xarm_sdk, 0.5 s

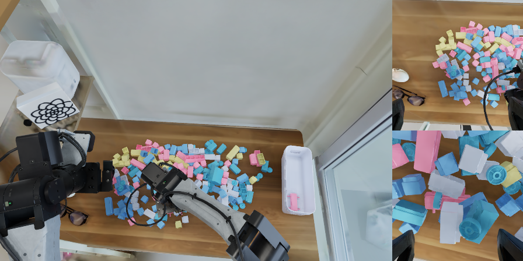R 243 84 75, 1 3 -100, 25 -97 -3, 77. L 272 276 331, 50 1 -87, 0 -100 -1, 98. Camera 66 5 924, 47 2 -88, 2 -100 -2
right.set_servo_cartesian([243.4, 83.6, 75.0, -178.4, -0.9, 14.7])
right.set_gripper_position(664)
left.set_servo_cartesian([271.6, 276.0, 331.2, -179.5, -29.8, -0.3])
left.set_gripper_position(850)

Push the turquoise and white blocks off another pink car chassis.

right.set_servo_cartesian([242.3, 75.8, 50.5, -180.2, -0.2, 13.1])
right.set_gripper_position(677)
left.set_servo_cartesian([271.7, 276.1, 331.4, -179.5, -29.9, -0.3])
